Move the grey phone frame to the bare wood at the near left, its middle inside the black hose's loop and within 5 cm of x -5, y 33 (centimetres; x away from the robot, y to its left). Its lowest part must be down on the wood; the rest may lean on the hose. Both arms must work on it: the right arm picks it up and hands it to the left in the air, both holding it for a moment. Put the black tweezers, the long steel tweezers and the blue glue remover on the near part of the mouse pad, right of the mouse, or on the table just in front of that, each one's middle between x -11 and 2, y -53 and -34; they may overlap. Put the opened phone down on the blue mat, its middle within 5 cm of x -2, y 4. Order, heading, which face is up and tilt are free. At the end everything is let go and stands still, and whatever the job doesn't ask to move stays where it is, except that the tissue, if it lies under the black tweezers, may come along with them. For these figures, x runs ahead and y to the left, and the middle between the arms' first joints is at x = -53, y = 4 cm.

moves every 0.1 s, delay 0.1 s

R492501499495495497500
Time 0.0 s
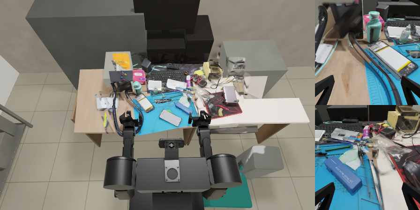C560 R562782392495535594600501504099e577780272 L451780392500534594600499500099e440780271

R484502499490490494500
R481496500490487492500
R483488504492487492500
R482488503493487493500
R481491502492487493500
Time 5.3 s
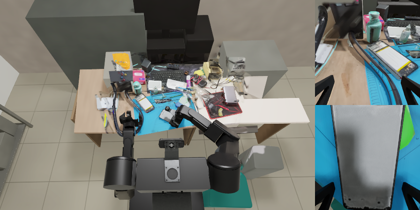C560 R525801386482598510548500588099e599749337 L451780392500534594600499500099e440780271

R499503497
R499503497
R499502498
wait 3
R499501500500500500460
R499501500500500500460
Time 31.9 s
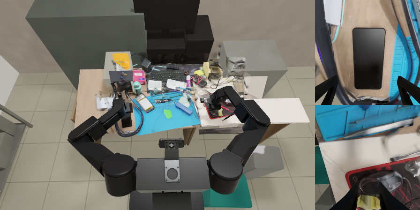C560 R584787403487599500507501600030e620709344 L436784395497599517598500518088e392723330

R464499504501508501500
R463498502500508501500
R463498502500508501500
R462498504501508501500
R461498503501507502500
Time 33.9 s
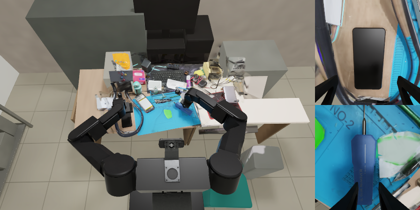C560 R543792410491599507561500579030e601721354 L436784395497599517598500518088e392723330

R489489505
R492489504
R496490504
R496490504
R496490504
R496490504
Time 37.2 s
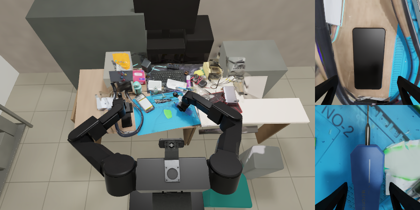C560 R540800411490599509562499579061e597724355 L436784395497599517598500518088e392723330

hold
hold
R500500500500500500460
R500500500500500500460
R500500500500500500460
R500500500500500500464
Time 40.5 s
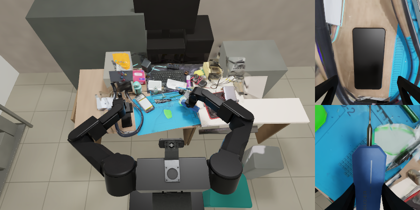C560 R551787409487599508551500586037e608716351 L436784395497599517598500518088e392723330

R530499494501492498490
R531499494501492498490
R532499494500493498490
R533500494500493498490
R534500496501493498490
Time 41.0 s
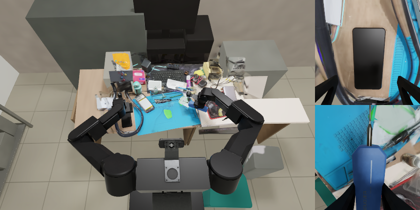C560 R564784406486599508536498593037e617711346 L436784395497599517598500518088e392723330

R536501496501494497490
R538502497500495497490
R537502497500495498490
R538502497500495497490
R539502496500495497490
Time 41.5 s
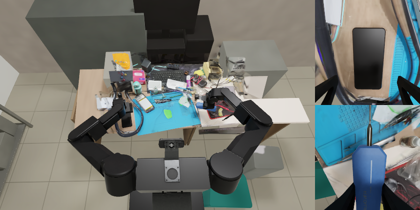C560 R577782403485599508520496598037e623707342 L436784395497599517598500518088e392723330

R538502497500495498490
R538502496500495498490
R538502497500495498490
R537501497501495499490e508501491
R536500499501496499490e507500491
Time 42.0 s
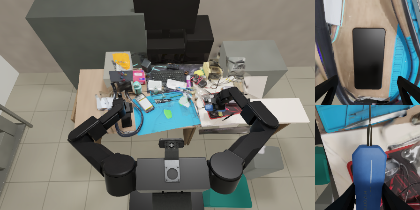C560 R593782400486599506504494600037e627704338 L436784395497599517598500518088e392723330

R533503496500496500490
R535508492499495498490
R535505493499495499490
R535505493500495499490
R534503495500495499490
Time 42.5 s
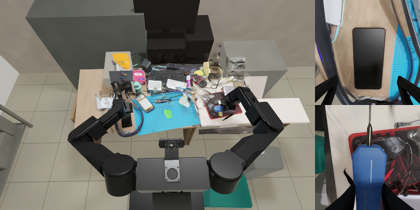C560 R607782399484598506490492599037e630702334 L436784395497599517598500518088e392723330

R535505492499494498490
R534506492499494498490
R536506491499494497490
R538506490499494497490
R539508491500495497490
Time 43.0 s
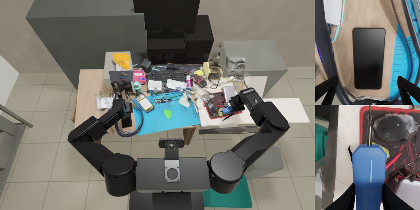C560 R620783397482598506475490596037e632696333 L436784395497599517598500518088e392723330

R539509491500495497490
R537515490499496497490
R536518492499497497490
R530522493498500497490
R525525492497503497490
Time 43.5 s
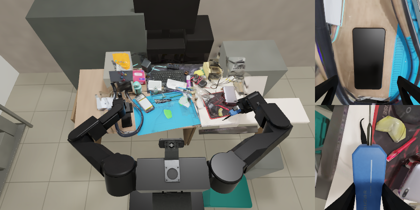C560 R636786396482598507465487593037e632695333 L436784395497599517598500518088e392723330

R518526492497502498490
R509519495497500498490
R506515497497500497490
R506515497498500498490
R506517496
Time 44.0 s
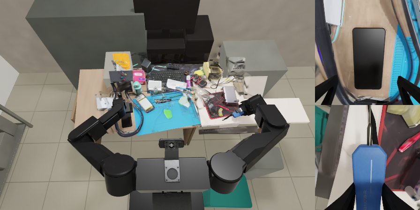C560 R639792395482598507466488593037e631698334 L436784395497599517598500518088e392723330

R507518494497501498490
R507516495498501497490
R505516496498500498490
R505515495
R504513496498500498490
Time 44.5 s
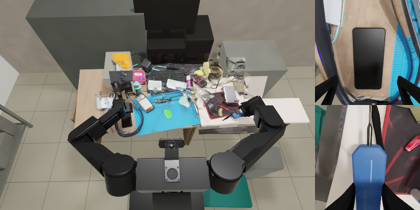C560 R641796395482598507466488593037e630701335 L436784395497599517598500518088e392723330

R504510495497501498490
R503508495497500498490
R503508496
R503508496
R502507496
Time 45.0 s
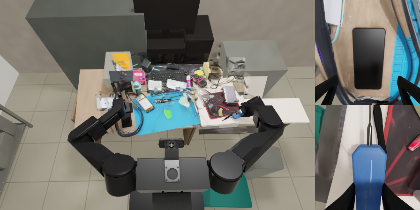C560 R641797395483598506466488593037e629702336 L436784395497599517598500518088e392723330

R501506497
R501503498
R502502499
hold
hold
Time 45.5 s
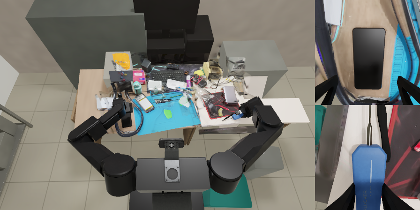C560 R642798394484599505466490593037e628702337 L436784395497599517598500518088e392723330

hold
hold
R499499500500500500516 L500500500500500500505
R500498500500500500516 L500500500500500500505
R498484501501500501515
R497469501
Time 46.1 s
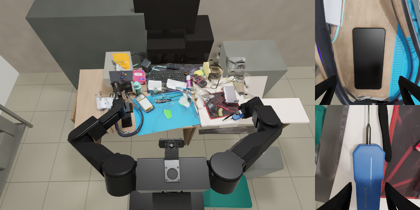C560 R642798393485599504466491594050e629702337 L436784395497599517598500518091e392722330

R495466504
R489468505502504500500 Le499492504
R477474503499509500500 Le499491504
R465480508501512503500 L497499500
R464485514503515503500 L497501499
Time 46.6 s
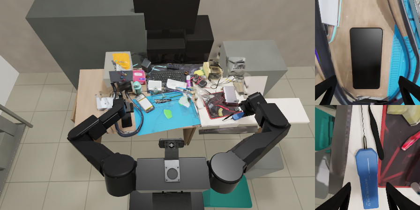C560 R637788393487599503478494597051e632697334 L437784395498599517598499517091e392721331

R465494510501516503500 L500502498
R467501505499516502500
R463502507500515502500 L500502498
R464499510501516503500 L501501498
R468500508500517502500
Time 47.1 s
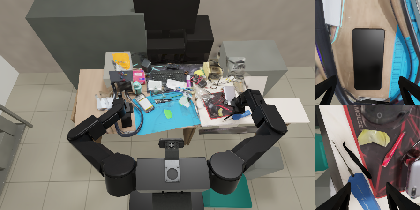C560 R620785397488599507514495599051e633703331 L436784395497598517598500518092e392721332

R471501507500517501500
R468501505500516501500 L509502508501497500500
R465499504499515501500 L517504515503494501500e518504518
R462499504499514502500 L527505520503493501500e526508524
R460498505500514502500 L528505519502494501500
